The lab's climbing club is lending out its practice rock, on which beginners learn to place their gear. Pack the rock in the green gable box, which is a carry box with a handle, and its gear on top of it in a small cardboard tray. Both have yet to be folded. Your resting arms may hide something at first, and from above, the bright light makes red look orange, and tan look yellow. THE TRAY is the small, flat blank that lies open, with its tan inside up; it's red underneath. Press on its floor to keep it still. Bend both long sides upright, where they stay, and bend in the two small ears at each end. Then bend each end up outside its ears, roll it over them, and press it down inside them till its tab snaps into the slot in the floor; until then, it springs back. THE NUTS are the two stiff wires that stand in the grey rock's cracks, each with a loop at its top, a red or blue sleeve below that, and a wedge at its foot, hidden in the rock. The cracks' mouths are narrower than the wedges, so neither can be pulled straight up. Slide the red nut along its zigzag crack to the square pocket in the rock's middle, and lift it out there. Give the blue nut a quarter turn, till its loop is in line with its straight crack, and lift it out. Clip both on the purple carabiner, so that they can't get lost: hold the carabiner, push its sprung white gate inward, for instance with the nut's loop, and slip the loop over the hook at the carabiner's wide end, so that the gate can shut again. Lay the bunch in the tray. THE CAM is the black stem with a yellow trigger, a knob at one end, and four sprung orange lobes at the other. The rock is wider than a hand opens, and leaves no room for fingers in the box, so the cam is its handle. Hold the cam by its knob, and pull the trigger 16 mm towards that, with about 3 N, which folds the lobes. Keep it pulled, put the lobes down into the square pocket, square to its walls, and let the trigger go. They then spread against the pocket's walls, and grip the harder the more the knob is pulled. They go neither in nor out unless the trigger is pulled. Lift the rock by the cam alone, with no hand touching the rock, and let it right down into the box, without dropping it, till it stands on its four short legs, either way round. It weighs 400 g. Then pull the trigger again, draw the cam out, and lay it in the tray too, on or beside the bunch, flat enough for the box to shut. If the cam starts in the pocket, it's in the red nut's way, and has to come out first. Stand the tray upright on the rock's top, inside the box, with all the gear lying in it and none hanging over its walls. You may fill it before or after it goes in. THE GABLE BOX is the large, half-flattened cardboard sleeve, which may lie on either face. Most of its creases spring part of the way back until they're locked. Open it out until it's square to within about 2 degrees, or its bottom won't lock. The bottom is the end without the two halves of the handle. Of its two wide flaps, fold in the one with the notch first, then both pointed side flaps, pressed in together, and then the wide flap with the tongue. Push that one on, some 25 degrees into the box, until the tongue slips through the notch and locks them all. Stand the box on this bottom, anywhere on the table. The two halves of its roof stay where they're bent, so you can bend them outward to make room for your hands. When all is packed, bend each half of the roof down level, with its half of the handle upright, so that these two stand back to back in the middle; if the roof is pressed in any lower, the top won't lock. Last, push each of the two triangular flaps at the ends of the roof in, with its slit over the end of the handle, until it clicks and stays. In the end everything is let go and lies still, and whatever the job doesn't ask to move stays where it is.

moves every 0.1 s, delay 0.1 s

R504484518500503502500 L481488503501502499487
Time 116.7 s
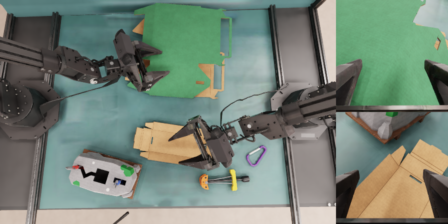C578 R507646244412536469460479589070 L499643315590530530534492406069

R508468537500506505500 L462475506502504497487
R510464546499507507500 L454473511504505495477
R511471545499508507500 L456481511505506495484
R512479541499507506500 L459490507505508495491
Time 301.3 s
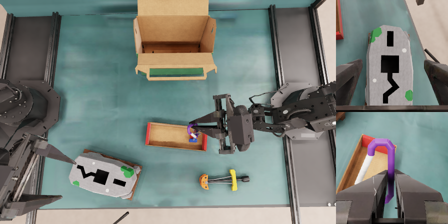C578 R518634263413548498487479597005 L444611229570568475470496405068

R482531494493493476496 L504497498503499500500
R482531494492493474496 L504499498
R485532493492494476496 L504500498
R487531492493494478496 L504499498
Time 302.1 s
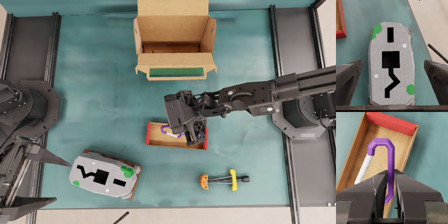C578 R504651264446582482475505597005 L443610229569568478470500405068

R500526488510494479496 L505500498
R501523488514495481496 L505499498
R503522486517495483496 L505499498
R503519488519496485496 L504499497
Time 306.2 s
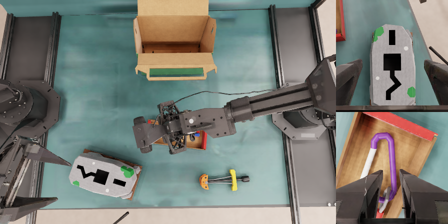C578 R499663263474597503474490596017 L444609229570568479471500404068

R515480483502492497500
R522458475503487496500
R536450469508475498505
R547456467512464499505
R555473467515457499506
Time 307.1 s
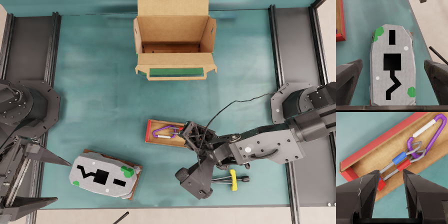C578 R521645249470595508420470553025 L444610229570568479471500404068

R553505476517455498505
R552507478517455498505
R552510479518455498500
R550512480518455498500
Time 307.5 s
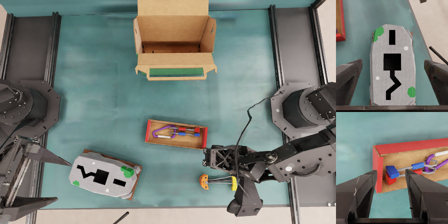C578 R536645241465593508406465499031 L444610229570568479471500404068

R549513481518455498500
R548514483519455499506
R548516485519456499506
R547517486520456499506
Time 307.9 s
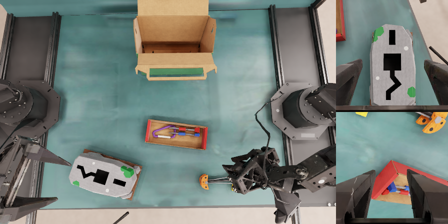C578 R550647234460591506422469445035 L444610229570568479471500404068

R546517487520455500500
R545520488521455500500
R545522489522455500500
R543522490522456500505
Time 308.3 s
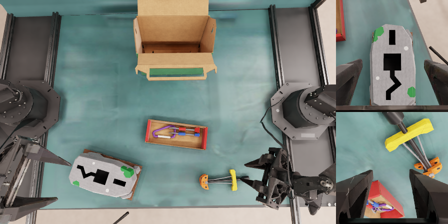C578 R563651227456590501463483409039 L444610229570568479471500404068

R542523491523456501505
R529519498517471500500
R517514505511486500500
R508510510507495499500
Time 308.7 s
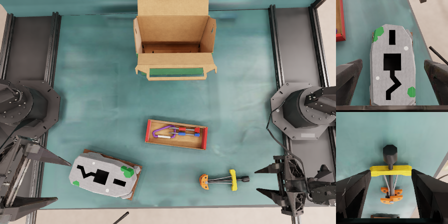C578 R573655222454589497504498400044 L444610229570568479471500404068

R507509510507497499500
R506504506505498500500
R504499502502498501500
R504499501502498501500
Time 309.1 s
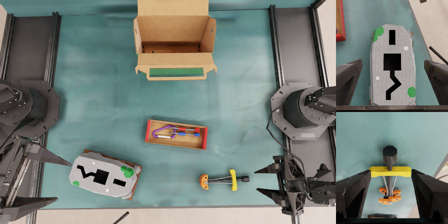C578 R573655222454589496506499400044 L444610229570568479471500404068

R504500502503498500500
R505503504504498500500
R506504504504498500500
R506504504504498500500
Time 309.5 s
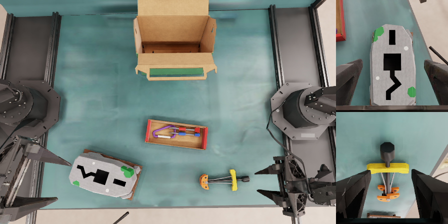C578 R572654221453588495506497400044 L444610229570568479471500404069

R506504505504498500500
R506504506504498500500
R505504505504498500500
R506505505505498500500
R506505506505498500500
R506505505505498500500
R506505505505499499500
R506505505504498499500
R506505505504498500500
R506505506505498500500
R506505507505498500500
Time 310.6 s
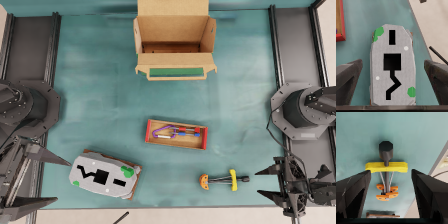C578 R572654221453588494506497400044 L444610229570568479471500404069

R506505507505498499500
R506505506505498499500
R506505506505498500500
R506505506505498500500
R506505506505498500500
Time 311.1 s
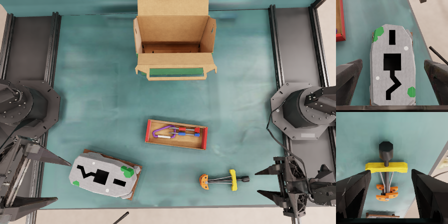C578 R572654221453588495506497400044 L444610229570568479471500404069

R506505506505499500500
R506505506505499500500
R506505506505498500500
R506505505504498499500
R506505505504498499500
R500514506506499500495
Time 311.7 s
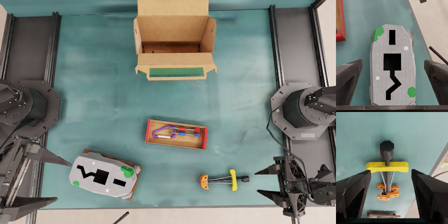C578 R572654221453588495506497400044 L444610229570568479471500404069

R495520506507499500495
R493524507508500500500
R495518507507500500500
R498516506506499500493
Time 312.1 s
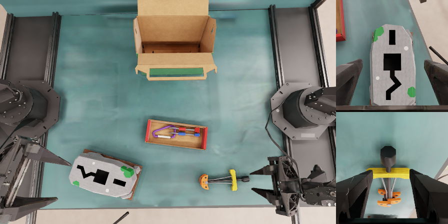C578 R570658221453588497505500400039 L444610229570568479471500404069

R498514506504499500493
R498514506504499500500
R498513507505499499500
R499513508505499499500
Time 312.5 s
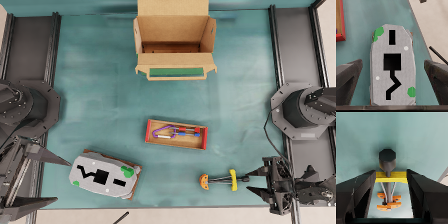C578 R567661221453588497504499400033 L444610229570568479471500404069

R500513507505499500500
R500513506505499500500
R502511507505499500500
R502508507505499499500
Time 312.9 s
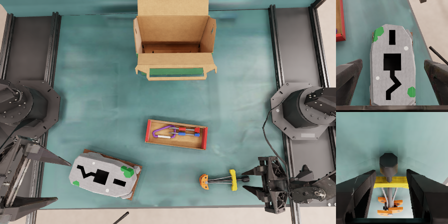C578 R565663221453588498504500400033 L444610229570568479471500404069

R504507507505499499500
R505506506505499499500
R506506507505498500500
R505506506505498500500
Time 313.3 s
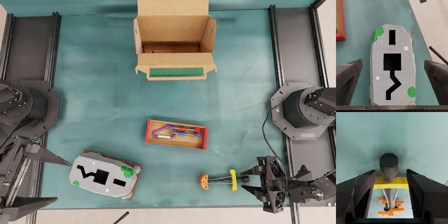C578 R565664221453588498503499400033 L444610229570568479471500404069

R506506506505498500500
R507507507505499499500
R507506507505499499500
R506506507505498499500
R506506507505498499500
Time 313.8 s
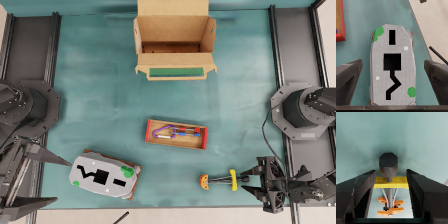C578 R565664221453588498503499400033 L444610229570568479471500404069

R506506507505498499500
R506506507505498500500
R506506507505498500500
R506506508505499499500
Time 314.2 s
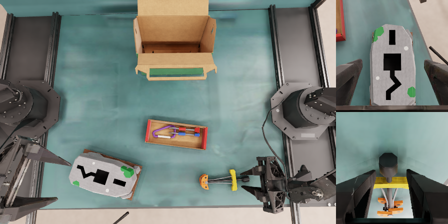C578 R564664221453588497504499400033 L444610229570568479471500404069

R506506507505499499500
R507506507505499499500
R506506507505498500500
R506506507505498500500
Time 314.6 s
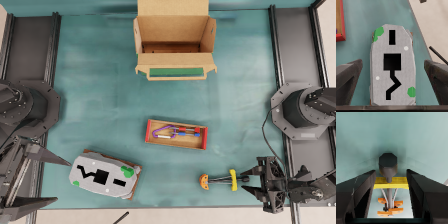C578 R565664221453588497504499400033 L444610229570568479471500404069

R506506507505498499500
R507506508505499499500
R507507508505499499500
R506506508505498499500
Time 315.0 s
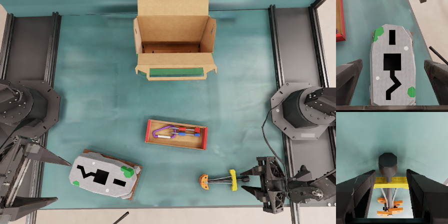C578 R564664221453588497504499400033 L444610229570568479471500404069

R506506508505498499500
R506506508505499500500
R507506508506499500500
R507506508506499499500
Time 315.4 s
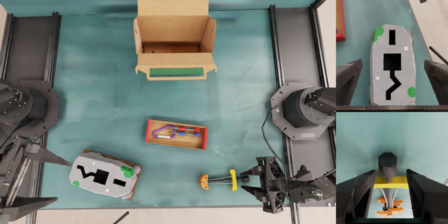C578 R564664221453588497504499400033 L444610229570568479471500404069

R507506508505498499500
R506506507505498499500
R508508507506497500500
R510510509507497499500
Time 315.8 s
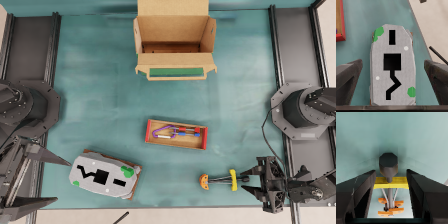C578 R564664221453588498503499400033 L444610229570568479471500404069

R511512510507497499500
R512514511508497499500
R512513511507497499500
R511513510507497499500
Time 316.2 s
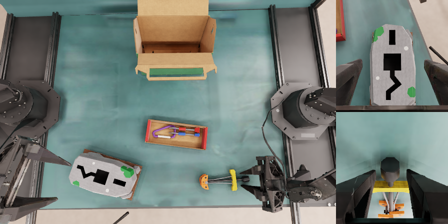C578 R565665221453588499504501400033 L444610229570568479471500404069

R510514510506498499500
R509515510506498499500
R509515510506498499500
R509514509506498500500
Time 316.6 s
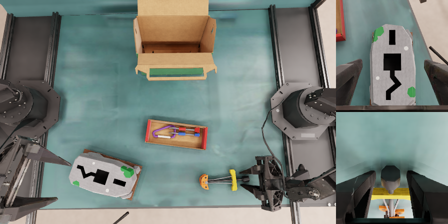C578 R565667221453588499504501400033 L444610229570568479471500404069

R500500500500500500500
R500500500
R501502502
R504503504503499501500
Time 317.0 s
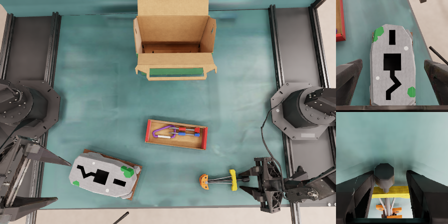C578 R564667220453588496503497400032 L444610229570568479471500404069

R505503505504499501500
R506503506504499500500
R506504507504498500500
R506504506504498500500
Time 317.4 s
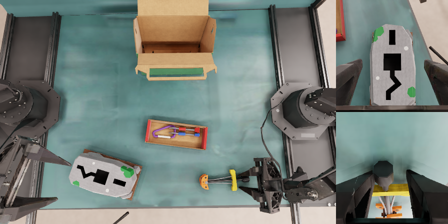C578 R563667220452588496502497400032 L444610229570568479471500404069

R511503509506497500500
R515502512507498501500
R518501514508497501500
R516502512507497500500
R512504511506498500500
R509505510506498500500
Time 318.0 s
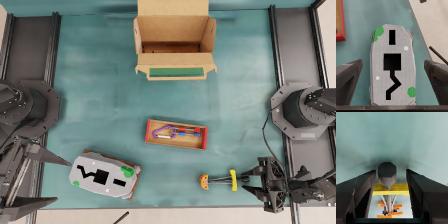C578 R566666220452587497503499400032 L444610229570568479471500404069

R509508511507498499500
R509510511507498499500
R509512511507498499500
R506508509506498500500
